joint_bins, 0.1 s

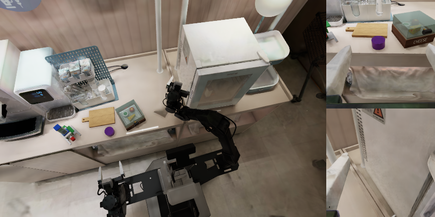R joints 41 121 -80 -41 -77 -1, 466 -168 322, 81 -58 -6, -58 -81 -2, 98. L joints 0 1 1 -1 0 0, 129 330 205, 100 -1 -9, -1 -100 -1, 98. Camera -51 93 1136, 41 -12 -90, -28 -96 0

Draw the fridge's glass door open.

129 125 133 126 128 128 255 128 128 128 128 128 128 255
